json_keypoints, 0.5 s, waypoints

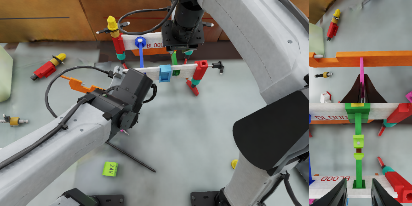R 426 -72 206, 30 1 -95, 4 -100 0, 34. L 306 167 124, 57 54 -62, -1 -74 -67, 4. Camera 80 6 553, 43 -1 -90, -3 -100 0
{"right": {"points": [389.6, -72.7, 320.4, 424.4, -44.7, 205.7, 426.7, -98.7, 206.0]}, "left": {"points": [237.6, 101.7, 198.3, 305.7, 158.1, 116.3, 306.0, 175.8, 132.2]}}

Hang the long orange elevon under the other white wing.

{"right": {"points": [390.8, -70.2, 310.2, 420.5, -42.1, 194.2, 423.9, -96.2, 194.6]}, "left": {"points": [232.3, 94.1, 187.9, 303.7, 143.2, 104.4, 303.1, 159.6, 115.9]}}
